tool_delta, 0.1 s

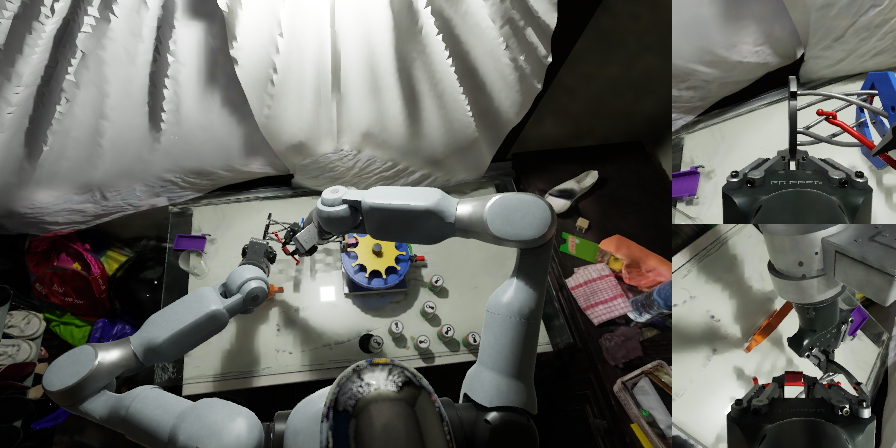R -139 988 435, -50 86 8, -61 -41 67, 22. L -215 1057 495, -4 70 71, 97 21 -15, 7. Camera 1230, 0 89 46, 100 0 0

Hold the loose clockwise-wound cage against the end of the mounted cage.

R492507504500500500478 L500500500500500500493
